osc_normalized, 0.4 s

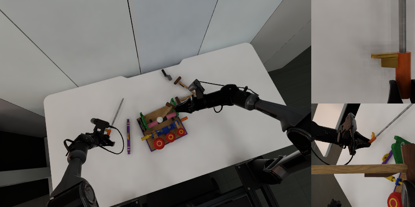R 353 -40 229, 18 85 -50, 39 -53 -75, 15. L 369 323 51, 16 -19 -97, -61 -79 6, 15. Camera 197 119 916, 29 -10 -95, -33 -94 0

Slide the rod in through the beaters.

[0.073, 0.127, -0.114, -0.113, -0.290, 0.290, 1.00, 0.027, 0.080, 0.169, 0.019, -0.031, -0.431, 1.00]
